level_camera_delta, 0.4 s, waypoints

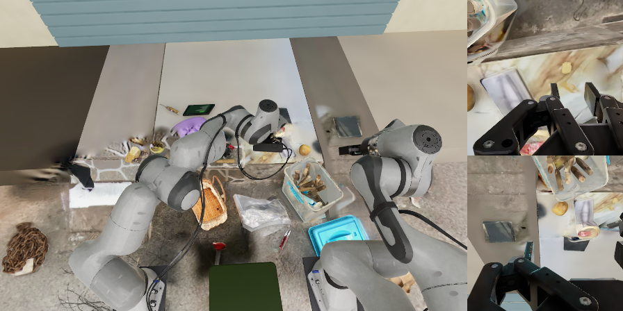R 423 781 511, -4 88 48, -100 -2 -5, 87. L 155 1059 713, 9 99 10, -99 7 12, 34. Camera 1178, -1 84 54, 100 1 0

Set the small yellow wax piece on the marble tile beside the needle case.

L500495496500500500499
